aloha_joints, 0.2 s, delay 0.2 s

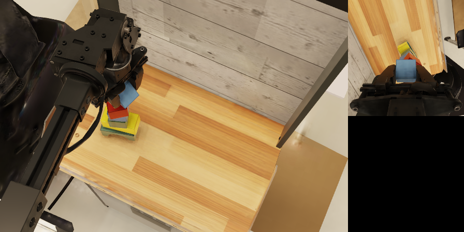R joints 8 -2 11 2 83 -65, 282 44 185, -4 0 -100, -95 31 4, 29. Camera 78 -127 764, 32 14 -94, 41 -91 0
[0.131, -0.038, 0.186, 0.033, 1.454, -1.132, 0.56]

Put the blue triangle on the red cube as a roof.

[0.151, -0.059, 0.228, 0.033, 1.423, -1.111, 0.36]
